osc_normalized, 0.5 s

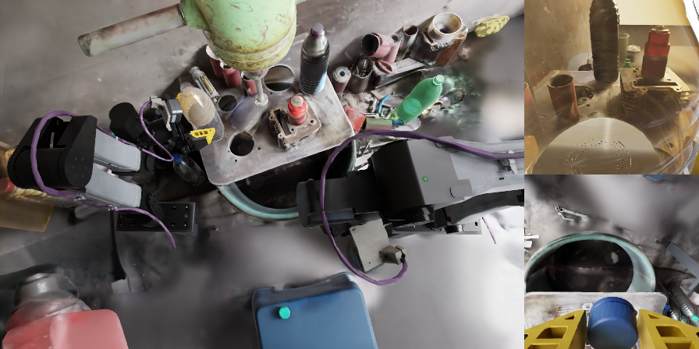R -34 -89 250, 1 17 -99, -46 88 14, 29. L 243 212 124, 41 -91 -8, -91 -41 0, 92. Camera -126 -9 812, 29 10 -95, 2 -100 -9

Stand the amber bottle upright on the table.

[0.000, 0.000, 0.000, 0.000, 0.000, 0.000, 0.61, -0.004, 0.001, 0.003, 0.005, -0.001, -0.006, -1.00]
